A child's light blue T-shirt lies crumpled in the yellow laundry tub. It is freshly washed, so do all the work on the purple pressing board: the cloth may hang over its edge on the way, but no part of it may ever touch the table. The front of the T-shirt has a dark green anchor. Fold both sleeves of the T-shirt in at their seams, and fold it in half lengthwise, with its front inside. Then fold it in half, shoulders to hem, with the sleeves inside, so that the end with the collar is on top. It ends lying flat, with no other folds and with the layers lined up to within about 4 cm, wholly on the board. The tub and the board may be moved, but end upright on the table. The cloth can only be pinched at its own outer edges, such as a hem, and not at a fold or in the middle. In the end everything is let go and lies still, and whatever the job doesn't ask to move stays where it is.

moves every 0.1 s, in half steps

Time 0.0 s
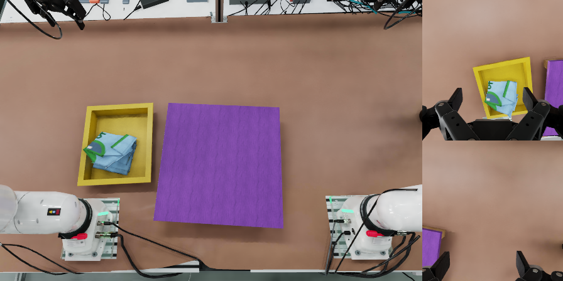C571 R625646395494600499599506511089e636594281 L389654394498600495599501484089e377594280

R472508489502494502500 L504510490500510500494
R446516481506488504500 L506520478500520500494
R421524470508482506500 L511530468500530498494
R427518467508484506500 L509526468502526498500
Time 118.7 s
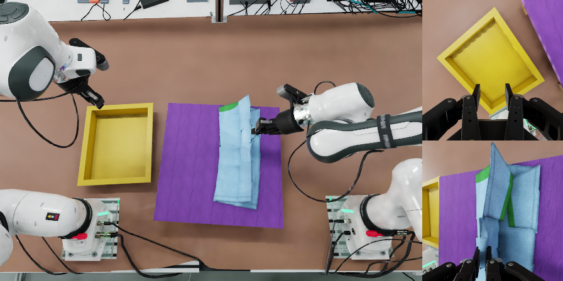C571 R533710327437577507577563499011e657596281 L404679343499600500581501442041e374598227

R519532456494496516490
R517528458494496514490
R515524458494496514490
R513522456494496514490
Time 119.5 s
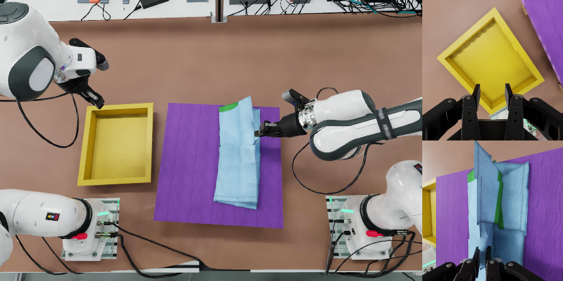C571 R536716328433574507574567498011e662602292 L404679343499600500581501442041e374598227

R505512454496496510490
R503508454496496508490
R503506456496494508490
R503508458496494508490
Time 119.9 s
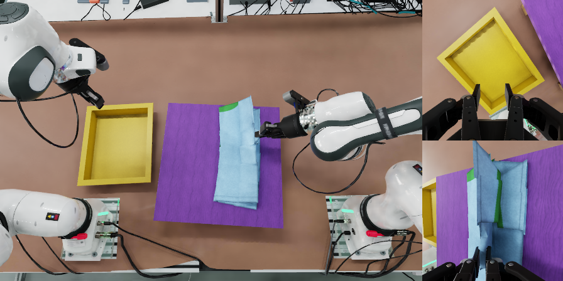C571 R536717327432573507573568498011e663603294 L404679343499600500581501442041e374598227

R503506458496496508490
R501504462496496508490
R497498470496496508490
R494492484496498506490
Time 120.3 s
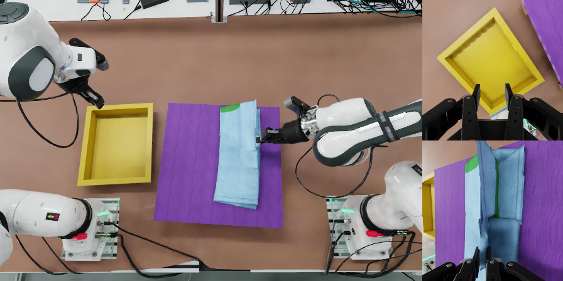C571 R537718322431572504572569498011e666606297 L404679343499600500581501442041e374598227

R494490496
R496492504
R500498508
R502502508
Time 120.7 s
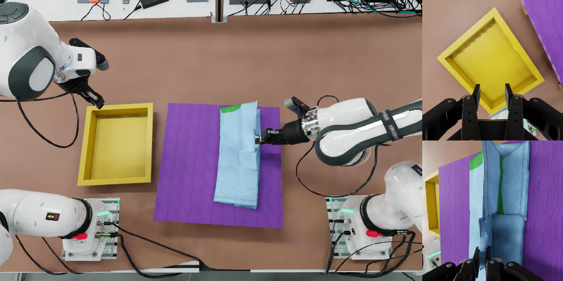C571 R536717321429570503570571498011e668607298 L404679343499600500581501442041e374598227

R504502508
R504502508
R504502508
R502502508
R502502508
R502502506
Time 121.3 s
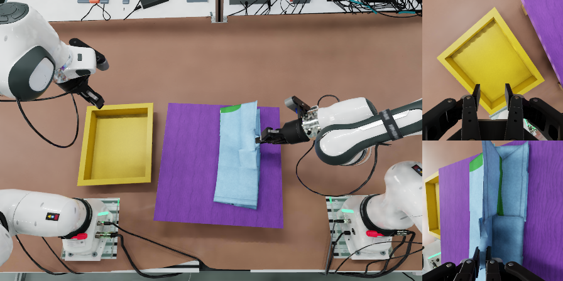C571 R536717322429570504570571497011e668607298 L404679343499600500581501442041e374598227

R502504504
R502504502
R502506500
R500504498
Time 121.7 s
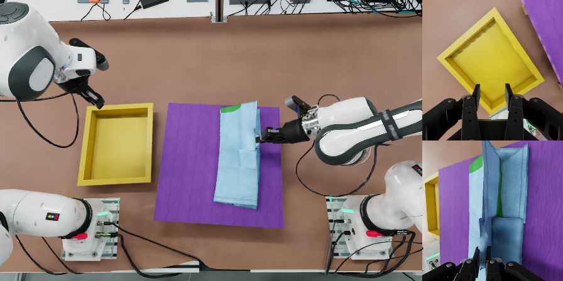C571 R536717322429571504571571498011e667607297 L404679343499600500581501442041e374598227

hold
hold
hold
hold
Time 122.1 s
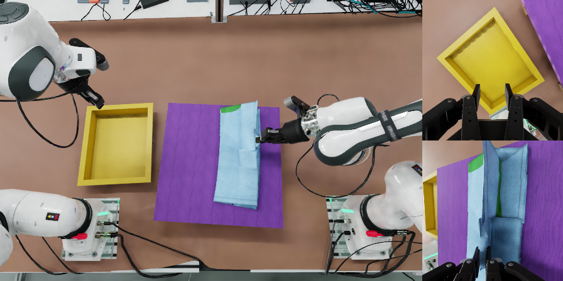C571 R536718322430571504571570499011e666606297 L404679343499600500581501442041e374598227

hold
hold
R500498500500500502540
R500498500500500502540
R500500500500500502540
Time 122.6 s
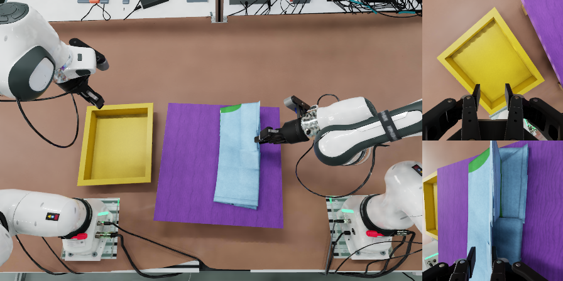C571 R536717322430571504571570499032e666606297 L404679343499600500581501442041e374598227

R500500500500500502530
R500500498500500502517
hold
hold
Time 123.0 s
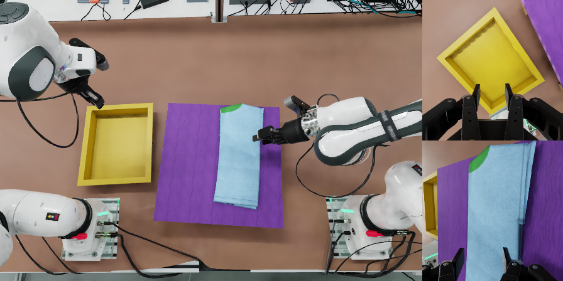C571 R536717322430571504571570499056e666606297 L404679343499600500581501442041e374598227

hold
hold
R498498496
R496496496
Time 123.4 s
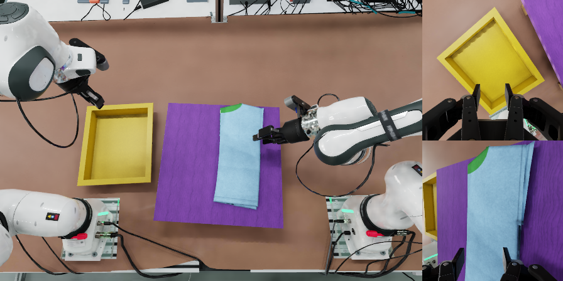C571 R537718323430571505571570499056e667606296 L404679343499600500581501442041e374598227

R496496494
R496498494
R510462494504486496500
R526430496512474488500
R526430510518462482500e505442344
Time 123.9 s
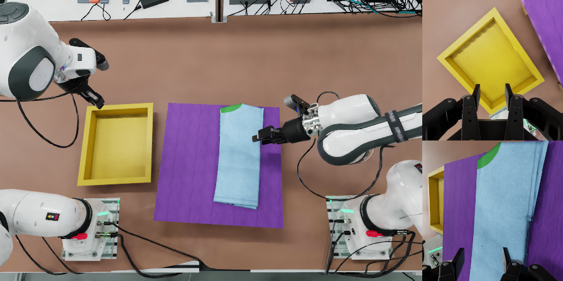C571 R536711320428570501570571505056e669605292 L404679343499600500581501442041e374598227

R525450530522456474500e477442366
R515494546525456468500
R497526550523456464500
R481544550525456464495
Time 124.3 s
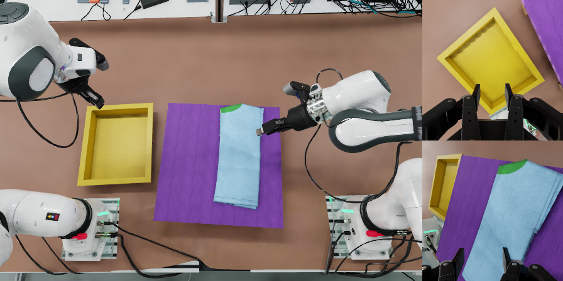C571 R537703325433574495570565529056e670601279 L404679343499600500581501442041e374598227

R475550552525454462495
R471550553525454462494
R471546553525452464500
R471542555525452464500
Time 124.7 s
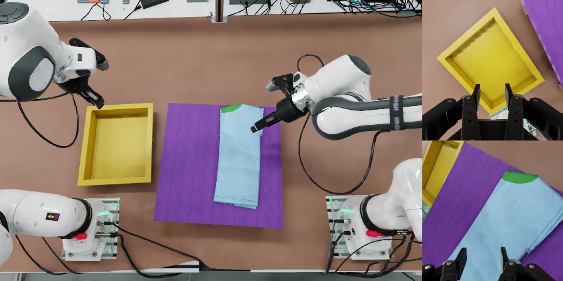C571 R534706330444582491568552552050e657596281 L404679343499600500581501442041e374598227

R471538555525452466500
R471536553527452467500
R471534553527452467500
R473532553527452465495
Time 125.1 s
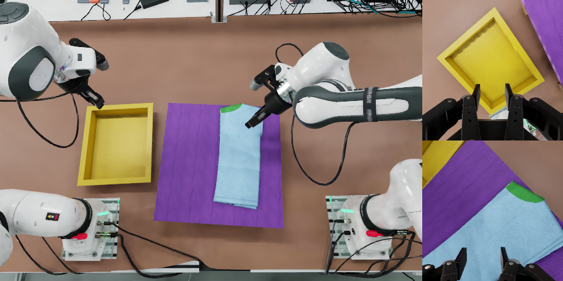C571 R529708336454588489558539572050e643594281 L404679343499600500581501442041e374598227

R473532553527452465495
R471532553527454467494
R469530551527454467500
R465530549525454468500
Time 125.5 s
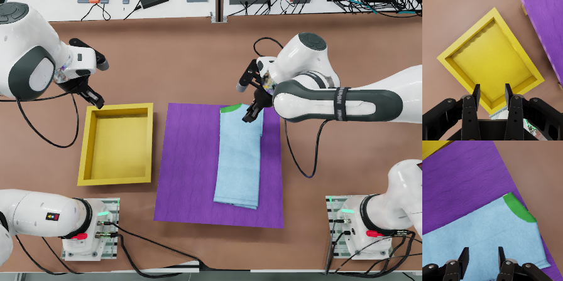C571 R527709344467594492543522588044e627594277 L404679343499600500581501442041e374598227

R463530545525454468500
R461532545523454470500
R459534541523454470500
R459538539521454470500
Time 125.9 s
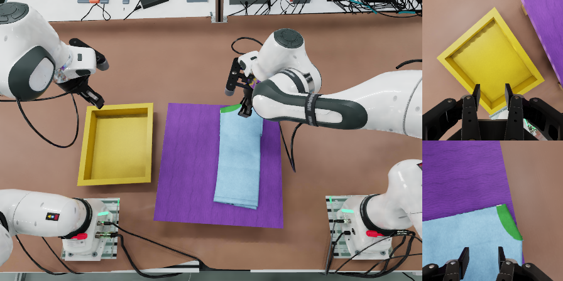C571 R522710350478597500522506597043e613596272 L404679343499600500581501442041e374598227

R461544541519454470500
R465554543519456470495
R471558541517460470495
R477560536513466472500
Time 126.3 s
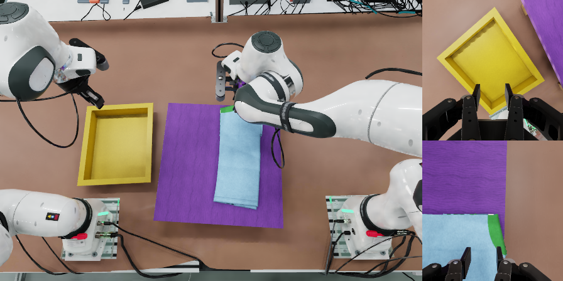C571 R517712356485599507502493600038e602600270 L404679343499600500581501442041e374598227

R481558530510472474500
R488554524506478478500
R490550518504482480500
R492548516504484482500
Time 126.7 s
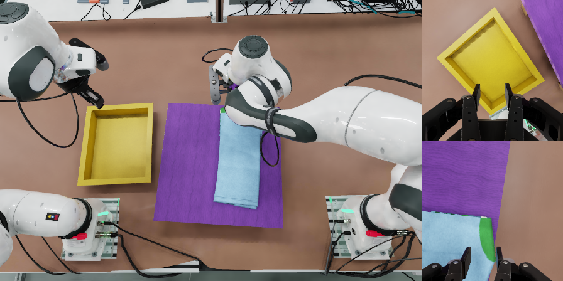C571 R515715360490599511491488599038e595604269 L404679343499600500581501442041e374598227

R494548514502484482500
R494548514504484482500
R494550514504484482500
R496546510502488484500
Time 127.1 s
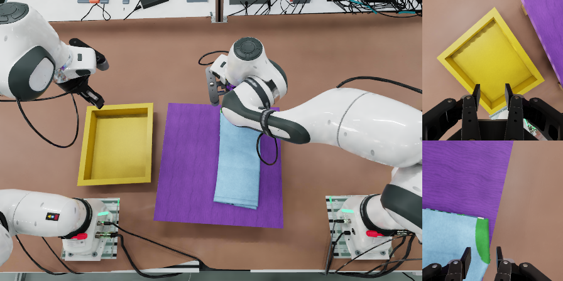C571 R514716362492599513485486598038e593605269 L404679343499600500581501442041e374598227

R496544508500492486500
R498542506500494488500
R500540504498496488500
R500540502498496488500
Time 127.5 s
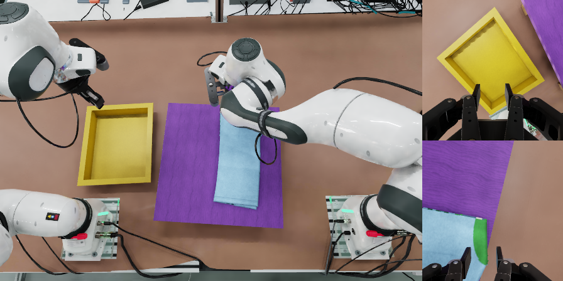C571 R514717363493599514483485597038e591606269 L404679343499600500581501442041e374598227

R500540500498496488500
R500538500498498488500
R502530500498498490500
R502520500500500494500
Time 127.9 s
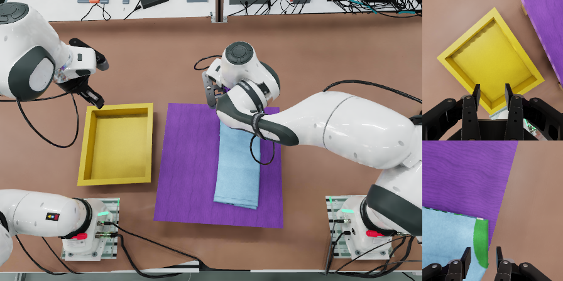C571 R514721363497599513481486597038e588608270 L404679343499600500581501442041e374598227

R500508500
hold
R500492494
R500492494
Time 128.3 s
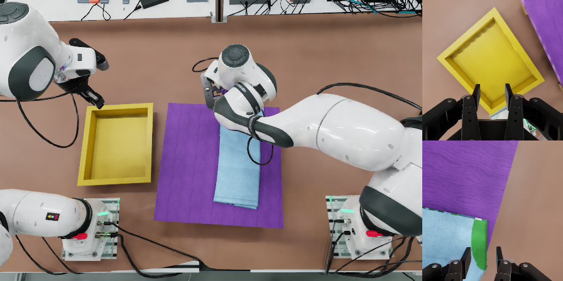C571 R513723363499599514480486597038e586610270 L404679343499600500581501442041e374598227

R502492494
R502494492
R502494492
R502496490
R502498490
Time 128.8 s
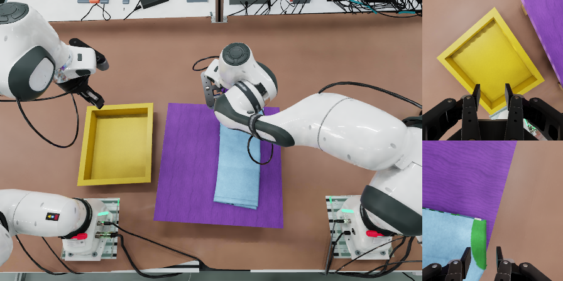C571 R513722363498599514481486597038e587609270 L404679343499600500581501442041e374598227

R502500492
R504502494
R504504494
R502504496
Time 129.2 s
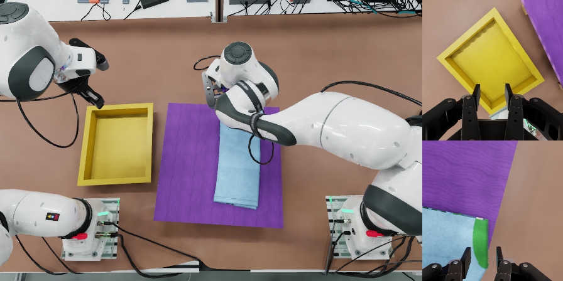C571 R514721363497599513482487597038e587609270 L404679343499600500581501442041e374598227

R500502496
hold
hold
hold
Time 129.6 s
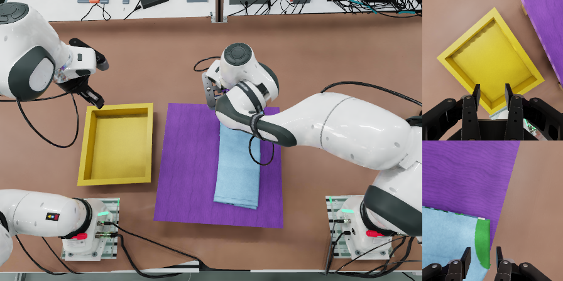C571 R514722362498599513481487597038e588609270 L404679343499600500581501442041e374598227

R498500504
R500500504
R500500504
hold
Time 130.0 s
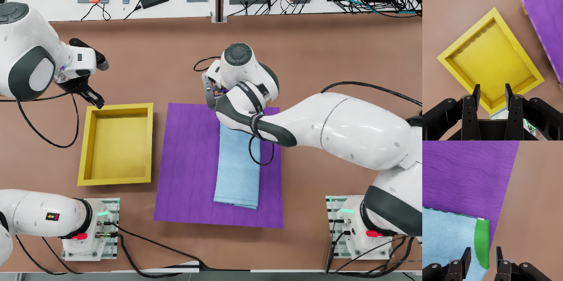C571 R514722362497599513481487597038e588609270 L404679343499600500581501442041e374598227

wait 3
R506518506500504500500
R510532510502508500500
R514540514502510498500
R514544516502510498500
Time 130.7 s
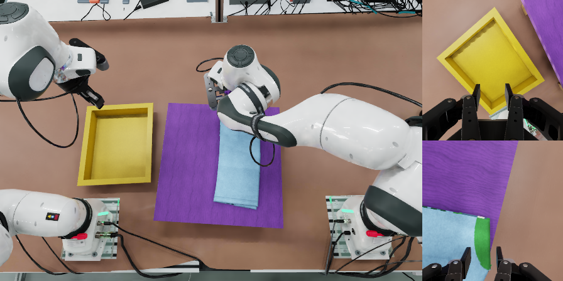C571 R515724362497599513484487598038e587609270 L404679343499600500581501442041e374598227

R508542518502510498500
R502534518502508498500
R500532520502506496500
R496530518
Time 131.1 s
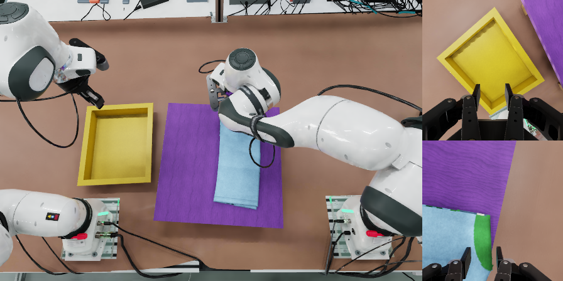C571 R517727363497599513486487598038e586610270 L404679343499600500581501442041e374598227

R494532518
R492534518
R492536520
R492532520
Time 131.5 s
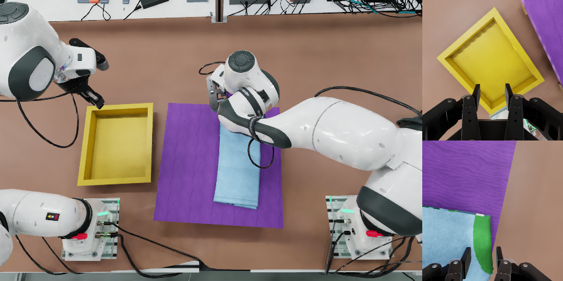C571 R517730363498599513487487598038e585611270 L404679343499600500581501442041e374598227

R494526518
R492520518
R492516516
R490514516
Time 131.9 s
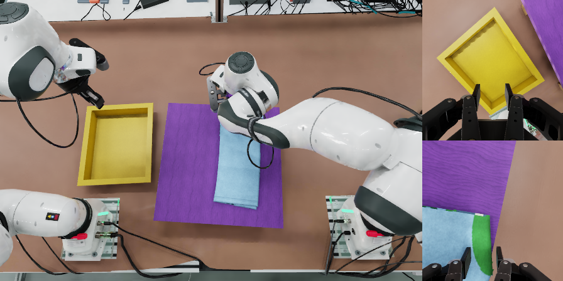C571 R517731363498599513487486598038e584611270 L404679343499600500581501442041e374598227

R490514516
R492514516
R492510514
R494506510
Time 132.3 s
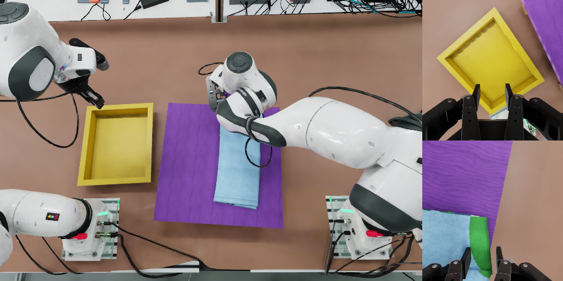C571 R516733365498599514487486598038e583613271 L404679343499600500581501442041e374598227

R496502504
hold
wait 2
R502496498
R502492498
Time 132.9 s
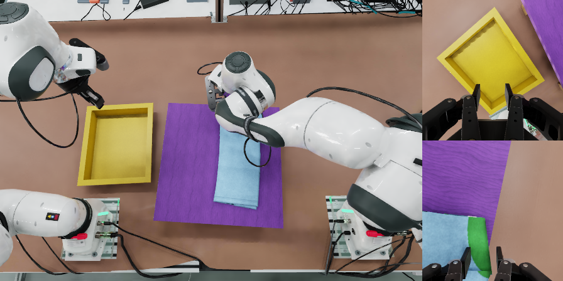C571 R516733365498599514487486598039e583613271 L404679343499600500581501442041e374598227

R502492498500500500462
R502492498500500500462
R502494496500500500464
R504494496500500500482
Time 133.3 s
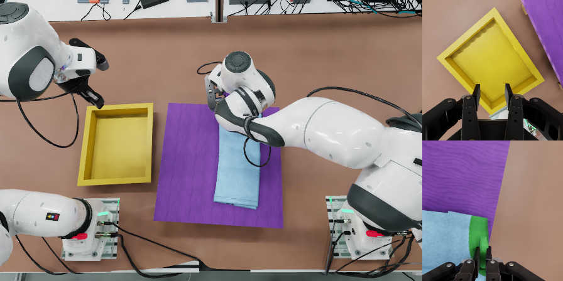C571 R516732366498599514487486598012e583613271 L404679343499600500581501442041e374598227

R504494496500500500489
R504494496500500500489
R504494496500500500489
R504494496
R504494496
R504494496
R504494496
R504496496
R504496494
